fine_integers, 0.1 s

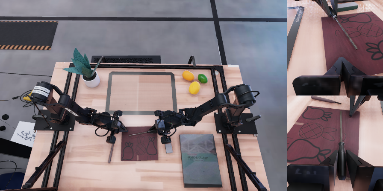R -61 -36 34, -16 75 -64, 98 21 0, 14. L -57 108 18, -13 -80 -58, -99 16 0, 0. Camera -311 10 1001, 43 0 -90, 2 -100 1
-6079,-3648,3419,-14909,-18457,-6957,1378,-5708,10752,1771,14906,-17570,7702,0

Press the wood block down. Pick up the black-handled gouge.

-5665,-6290,6933,-14826,-20543,-5773,0,-5672,10967,1419,15056,-17756,7493,0
